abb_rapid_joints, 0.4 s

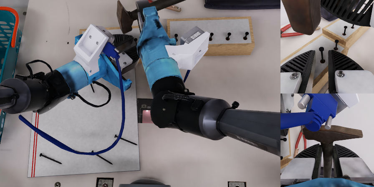R joints 57 108 -58 61 -49 52, 394 51 166, 94 26 -20, 20 2 98, 20. L joints -14 102 -32 42 -47 -18, 373 79 69, 65 -65 -39, -71 -70 -1, 19. Camera 1 -1 708, 37 8 -93, 4 -100 -7
T_ROB_R: MoveAbsJ [57.4,107.7,-58.2,61.0,-49.4,52.4], vmax, fine, tool0;
T_ROB_R: g_MoveTo 19.7;
T_ROB_L: MoveAbsJ [-14.1,102.1,-31.8,42.3,-47.1,-18.3], vmax, fine, tool0;
T_ROB_L: g_MoveTo 19.4;

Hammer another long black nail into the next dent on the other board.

T_ROB_R: MoveAbsJ [57.4,107.2,-58.5,62.6,-49.0,51.1], vmax, fine, tool0;
T_ROB_R: g_MoveTo 0.0;
T_ROB_L: MoveAbsJ [-13.5,90.8,-21.9,39.4,-43.2,-19.4], vmax, fine, tool0;
T_ROB_L: g_MoveTo 19.6;
